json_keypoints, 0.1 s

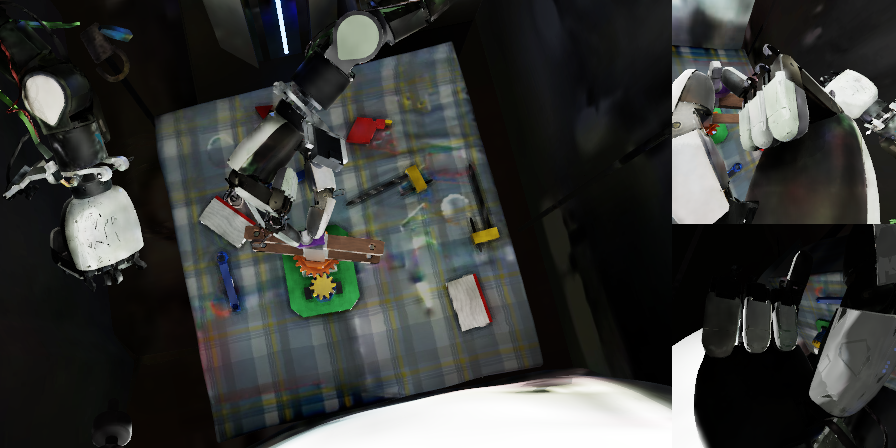R 424 -334 130, -8 -1 -100, -98 -16 8, 36, tips 38 106 73, 40 45 78, 22 77 8, 37 76 -6, 51 75 -20. L 497 -52 224, 71 11 -70, 17 -99 1, 9, tips 45 -86 65, 42 -49 67, 27 -70 9, 41 -69 -5, 55 -66 -17. Camera 666 -52 1104, -19 5 -98, 23 97 0
{"right": {"points": [433.7, -332.5, 249.1, 451.0, -329.2, 127.2, 396.1, -338.2, 131.9], "thumb": [38.3, 106.3, 72.7], "index": [40.4, 45.3, 78.1], "middle": [21.8, 77.4, 7.5], "ring": [37.4, 75.9, -5.5], "little": [51.2, 75.0, -19.6]}, "left": {"points": [412.1, -65.1, 307.5, 499.4, -65.9, 223.8, 494.6, -37.5, 223.6], "thumb": [44.6, -85.8, 65.0], "index": [42.1, -49.1, 66.5], "middle": [26.6, -70.1, 8.6], "ring": [41.1, -68.6, -4.9], "little": [55.0, -66.2, -17.4]}}

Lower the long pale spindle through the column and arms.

{"right": {"points": [433.7, -332.4, 249.2, 454.1, -328.6, 126.9, 392.9, -338.8, 132.3], "thumb": [38.3, 105.9, 72.7], "index": [40.5, 45.9, 77.9]}, "left": {"points": [412.1, -65.9, 301.8, 499.2, -61.9, 218.8, 496.0, -42.1, 218.7], "thumb": [44.7, -86.1, 65.0], "index": [42.1, -48.9, 66.6]}}
